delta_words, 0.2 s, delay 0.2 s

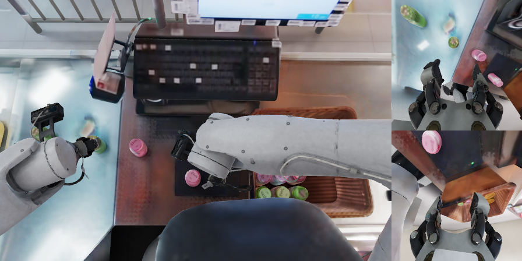R 83 750 124, 17 98 3, 42 -10 90, 68. L -298 758 167, -8 94 34, 93 -6 37, 70. Camera 964, 0 96 27, 100 0 0

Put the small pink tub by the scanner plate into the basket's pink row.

R left 92 down 63 near 17 tipnear 6 ccw 19 tipright 2 open 1 L left 16 down 65 away 20 tipaway 2 ccw 7 tipleft 4 open 1
